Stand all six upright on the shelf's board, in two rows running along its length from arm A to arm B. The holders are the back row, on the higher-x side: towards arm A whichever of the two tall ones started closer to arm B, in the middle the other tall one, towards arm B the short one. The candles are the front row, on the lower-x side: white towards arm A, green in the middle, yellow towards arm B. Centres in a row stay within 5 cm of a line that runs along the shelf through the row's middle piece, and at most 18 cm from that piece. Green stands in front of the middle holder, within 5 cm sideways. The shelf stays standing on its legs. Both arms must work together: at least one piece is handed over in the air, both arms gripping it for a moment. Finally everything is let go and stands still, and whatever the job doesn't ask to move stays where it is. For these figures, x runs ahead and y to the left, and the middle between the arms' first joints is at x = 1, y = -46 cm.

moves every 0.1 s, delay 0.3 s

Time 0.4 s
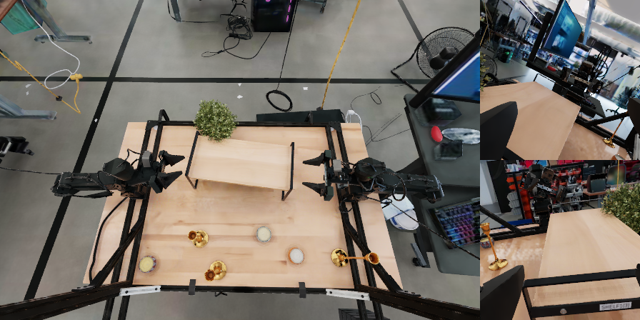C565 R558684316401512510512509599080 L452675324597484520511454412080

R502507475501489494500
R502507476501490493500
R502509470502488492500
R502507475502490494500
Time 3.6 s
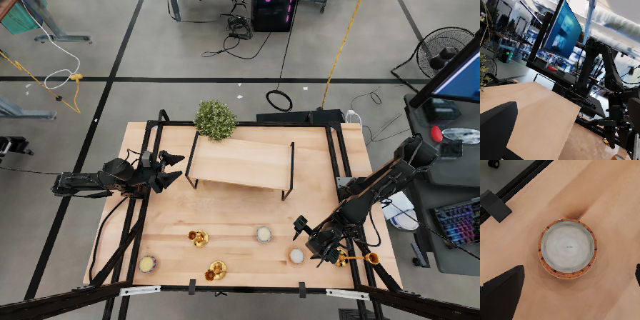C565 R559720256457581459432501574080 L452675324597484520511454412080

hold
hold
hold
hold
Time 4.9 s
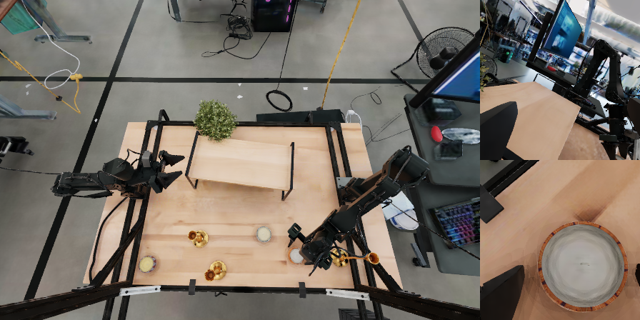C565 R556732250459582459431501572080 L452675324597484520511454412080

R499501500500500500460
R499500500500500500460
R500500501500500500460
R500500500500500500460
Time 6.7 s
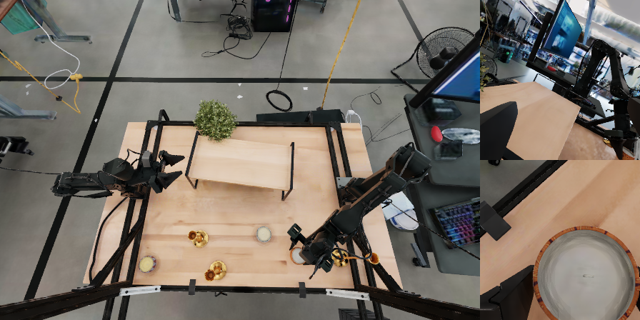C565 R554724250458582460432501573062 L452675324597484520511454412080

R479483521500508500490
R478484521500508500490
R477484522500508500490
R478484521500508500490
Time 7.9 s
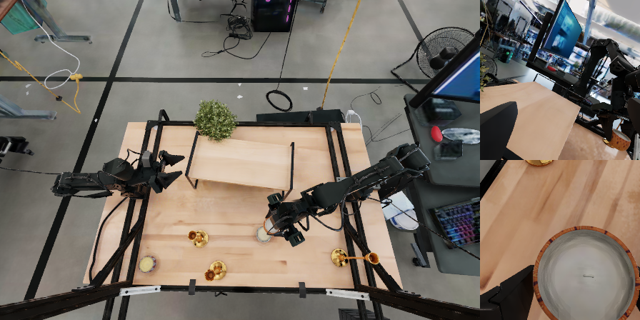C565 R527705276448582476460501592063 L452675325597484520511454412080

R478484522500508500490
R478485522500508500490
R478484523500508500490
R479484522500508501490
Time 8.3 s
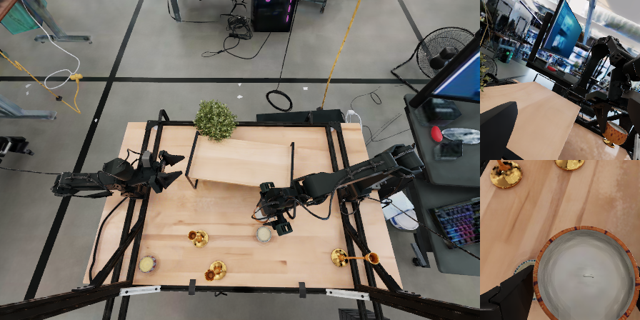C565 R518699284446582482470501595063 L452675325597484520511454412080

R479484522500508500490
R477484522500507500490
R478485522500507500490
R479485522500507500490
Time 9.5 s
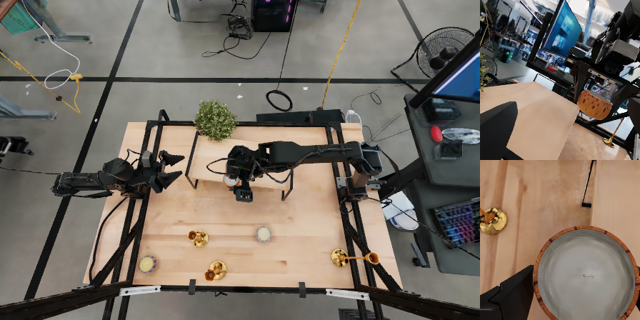C565 R491683311443582498499501600063 L452675325597484520511454412080

R481508520500504500490
R479514520500505500490
R485511515500504500490
R493512507
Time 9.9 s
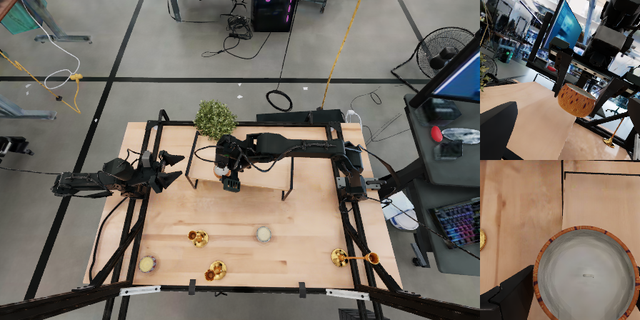C565 R483684320443582502505501600063 L452675325597484520511454412080

R495516503
R497519503
R499516501
R500510500
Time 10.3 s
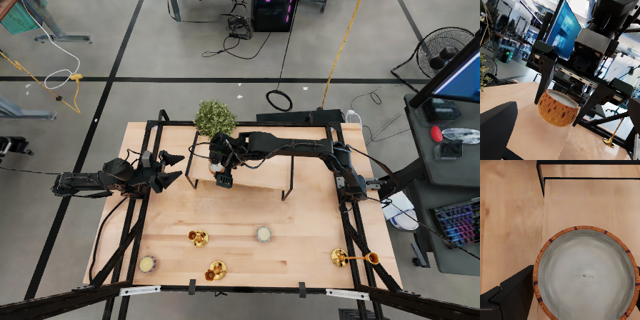C565 R478690325443582504509501600063 L452675325597484520511454412080

R500507500
R500504500
R500504500
R500501500500501501518
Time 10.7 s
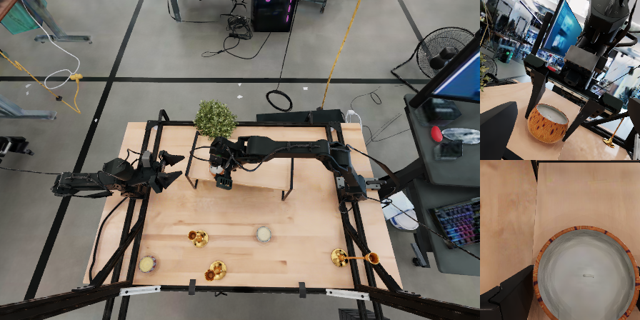C565 R478696326444582505510501600063 L452675325597484520511454412080

R500501500500501500518
R500500500500500500516
hold
hold
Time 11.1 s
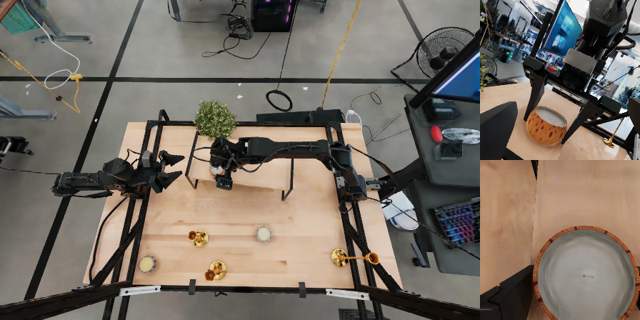C565 R477697326443582505510501600070 L452675325597484520511454412080

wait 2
R502492499
R504486499
R506475500
R508467499
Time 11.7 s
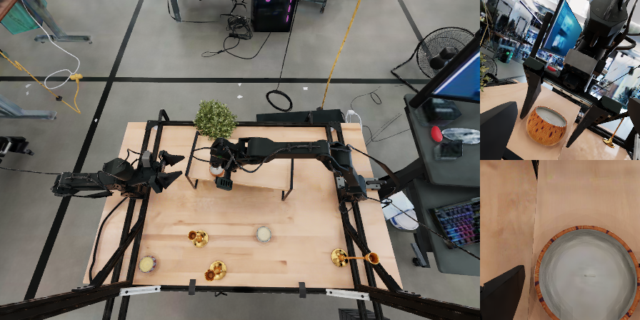C565 R478697325443582505510501599079 L452675325597484520511454412080

R506478500
R502492500
R500502501
hold
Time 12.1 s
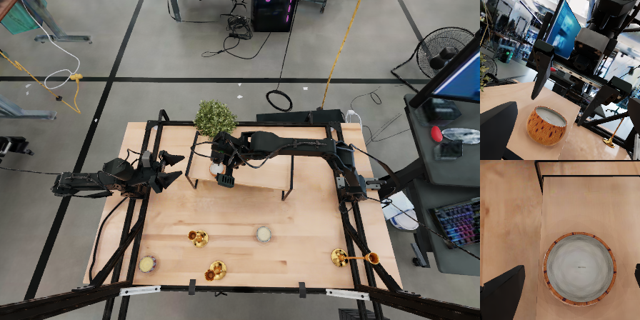C565 R480687325443582505510501599079 L452675325597484520511454412080

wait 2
R512499492500493501500
R524497485500487502500
R530497480501482503500
R531498479501481504500
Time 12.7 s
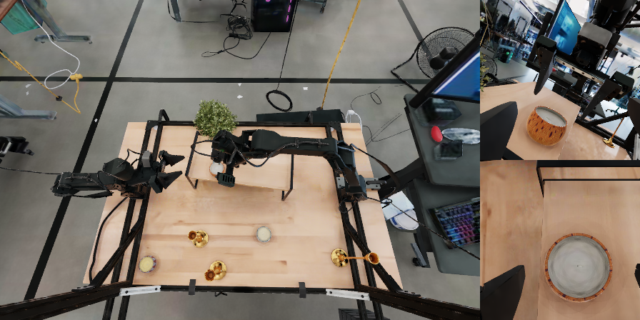C565 R482686325443582503508501600079 L452675325597484520511454412080

R520500487500488502500
R519500487499488502500
R526499483500485503500
R520499487500488503500
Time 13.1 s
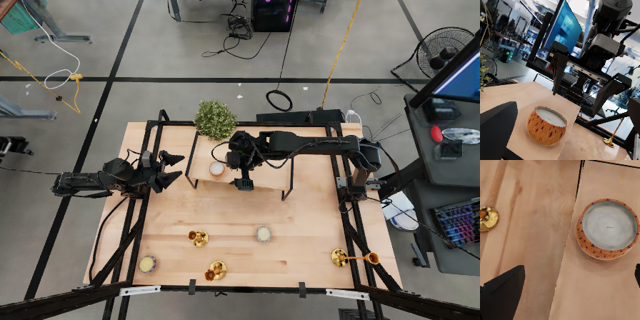C565 R492685318440579491486501599079 L452675325597484520511454412080

R520500486500488502500
R526499484499485503500
R519500487499488502500
R519500486499488502500
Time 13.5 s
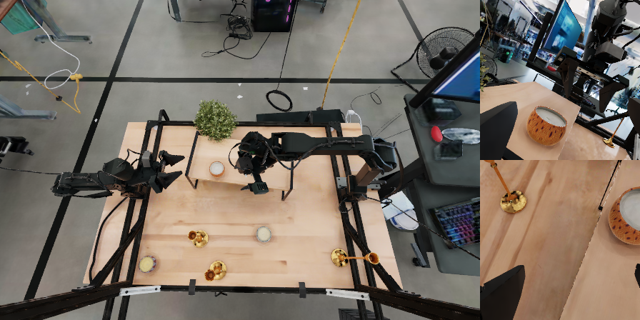C565 R500684313440577480470501595079 L452675325597484520511454412080

R525500484499485503500
R520500487499488502500
R520500486499488502500
R526500483499485502500
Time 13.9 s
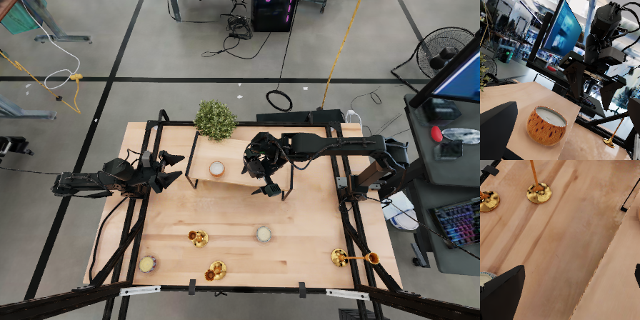C565 R509684307442575469454501589079 L452675325597484520511454412080

R520500487499488502500
R520500487499488502500
R527500483498485502500
R521500487499488502500
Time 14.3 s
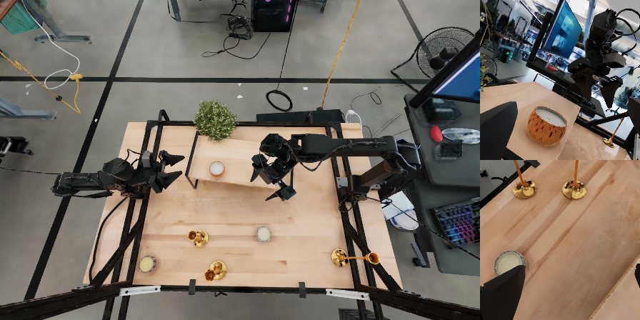C565 R518684301447573456437501578079 L452675325597484520511454412080

R520500487499488502500
R527500483498485501500
R521500487498488501500
R521499487498488502500
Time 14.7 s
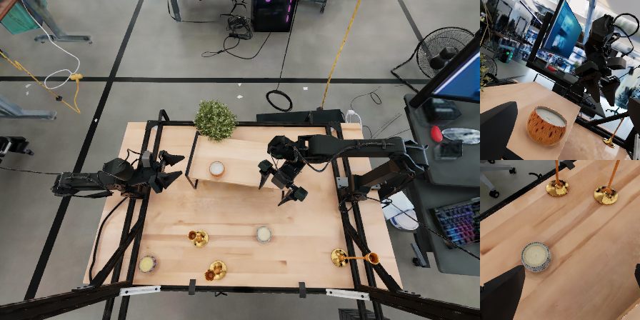C565 R527684296453570447425500567079 L452675325597484520511454412080

R526500483498485502500
R520500487498488501500
R521500487498489501500
R527500484497486501500
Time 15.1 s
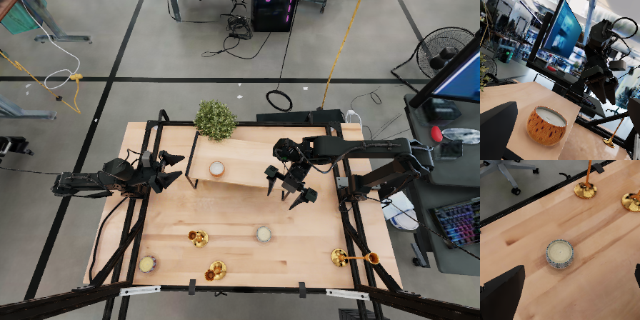C565 R536683291462568437415501552079 L452675325597484520511454412080

R522500487498488501500
R521501488497488501500
R527501484496486501500
R522501487497488502500
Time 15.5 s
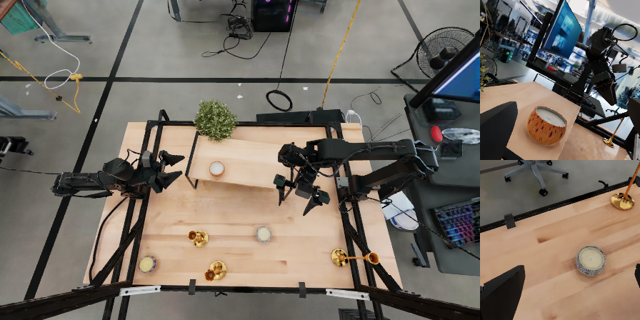C565 R545683285473565429406500535079 L452675325597484520511454412080

R522503487497488501500
R527505485495486501500
R521504487496488501500
R521505487496488500500
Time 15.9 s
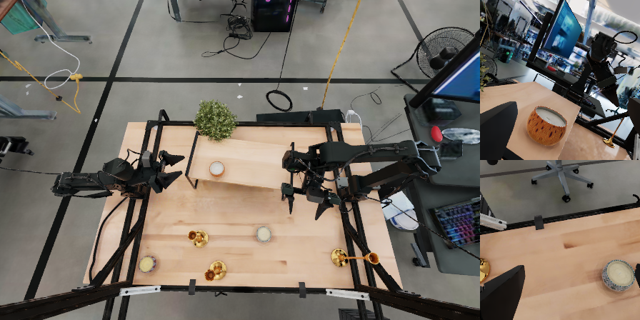C565 R554684280484561423402500520079 L452675325597484520511454412080

R526507484495485500500
R531508481494481500500
R531507481495481500500
R531507481495481500500
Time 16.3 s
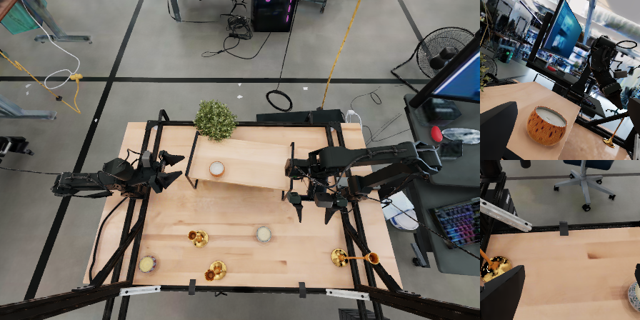C565 R563686274498556417400500502079 L452675325597484520511454412080

R531507481495481499500
R531507481495481498500
R528507483496482498500
R518504489497489499500
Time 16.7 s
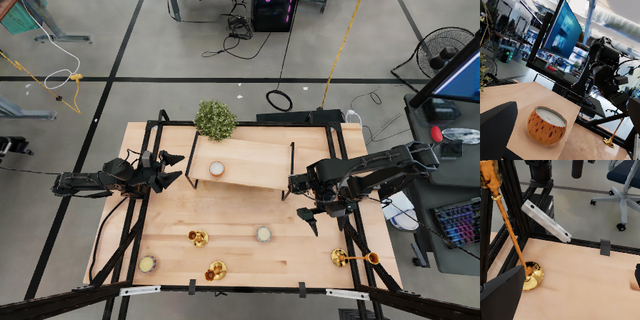C565 R577689266523549416404499472079 L452675325597484520511454412080

R514503491497491499500
R514504491498492499500
R515504490498491499500
R511503492498493499500
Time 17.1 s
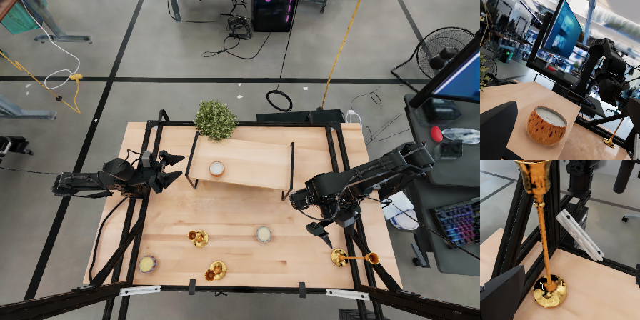C565 R585691261539545420410499456079 L452675325597484520511454412080

R507502495499496499500
R506502496499497500500
R506502496499497500500
R505502497499497499500
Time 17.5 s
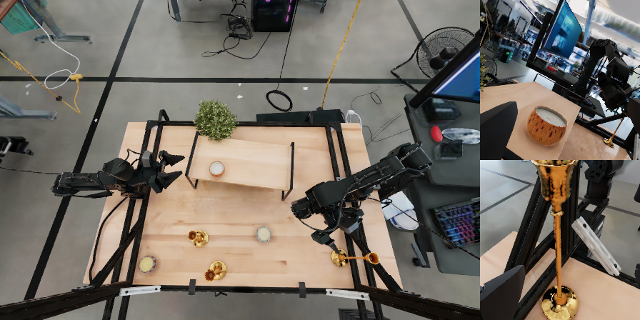C565 R590692257548542423415499447079 L452675325597484520511454412080

R504502497
R504502497500498500500
R505501497500497500500
R504501497
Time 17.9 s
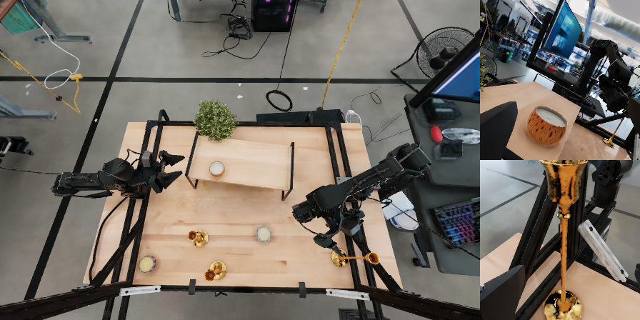C565 R592693256551541424417499444079 L452675325597484520511454412080

R503501498
hold
hold
hold
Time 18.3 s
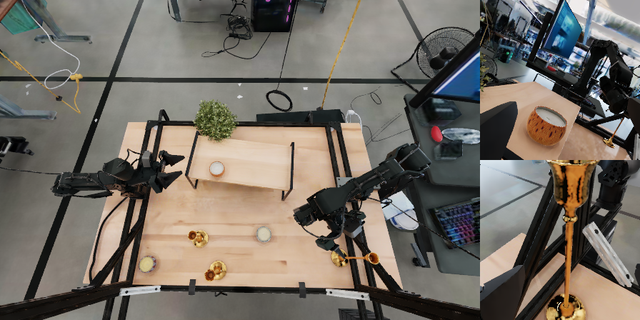C565 R594694255553541426419499441079 L452675325597484520511454412080

hold
R508502494499499500478
R517505487499499499478
R517507485500500499471
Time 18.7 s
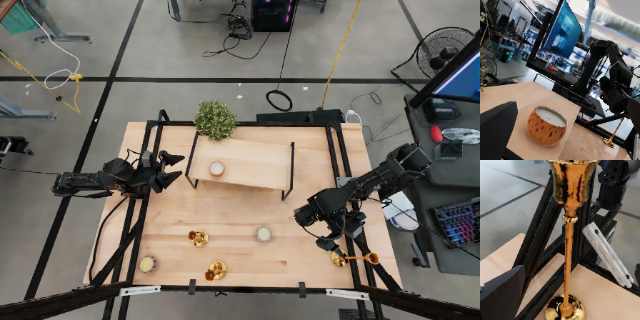C565 R594694255553541426419499441079 L452675325597484520511454412080

R513507486500501500483
R508505489500500501482
R507504491500500500491
R503502495500500500461
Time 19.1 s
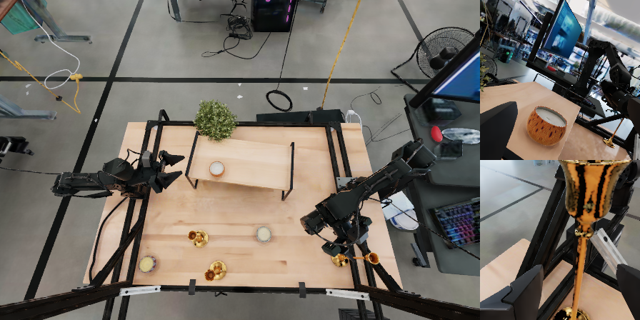C565 R600696250554541426419499441048 L452675325597484520511454412080

R501501498500500500465
R500500500500500500478
R500500500500500500495
R500501500500500500495
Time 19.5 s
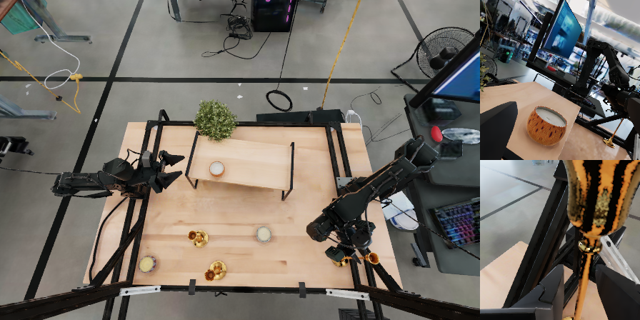C565 R602697247553541426419499441014 L452675325597484520511454412080

R500501500500500500495
R500493500
R500486500
R499476500
R500470500
R500480500
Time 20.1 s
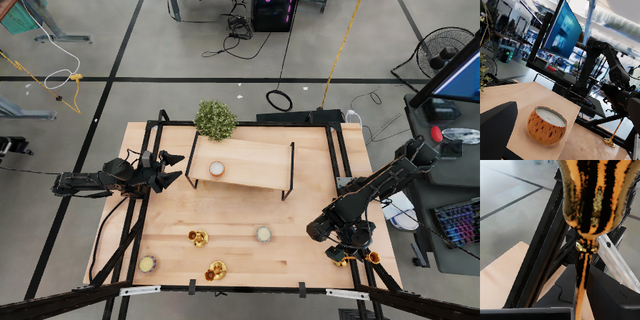C565 R602696247553541426419499441006 L452675325597484520511454412080

R500493500
hold
hold
R489492507500506500495
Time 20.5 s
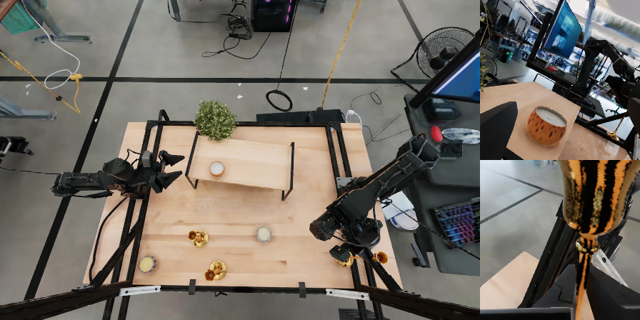C565 R602687247553541426419500441006 L452675325597484520511454412080

R478485515500512500495
R483489512500509500495
R483491512500510500495
R477488516500513500495
R478489515500512501495
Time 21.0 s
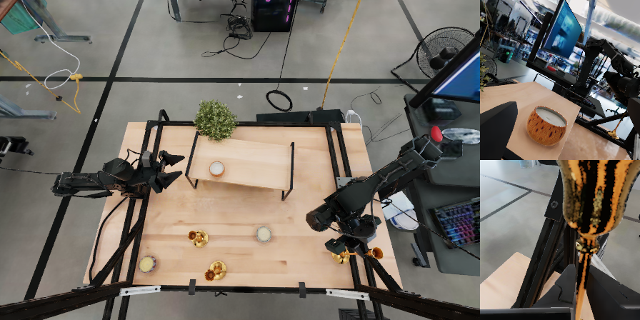C565 R597684251546541421414500449006 L452675325597484520511454412080

R479489515500512501495
R475488518500514500495
R479490515500512500495
R480490515500512500495
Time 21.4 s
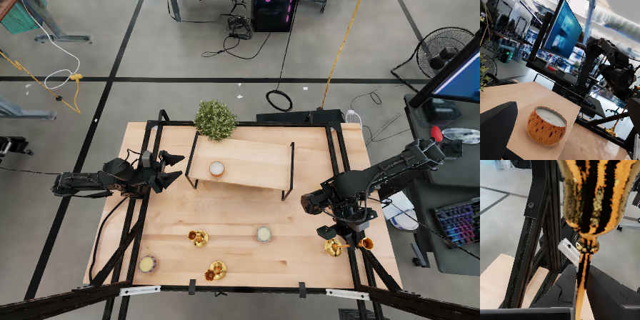C565 R589680256533541415407499463006 L452675325597484520511454412080

R475489518500514500495
R479490515500512500495
R479490515500512500495
R475488518500515500495
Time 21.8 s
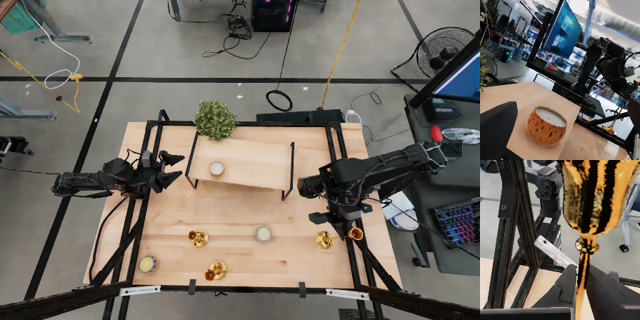C565 R579676263517541410402499481006 L452675325597484520511454412080

R478490515500513501495
R479490515500512501495
R475488518500514500495
R479489515500512500495
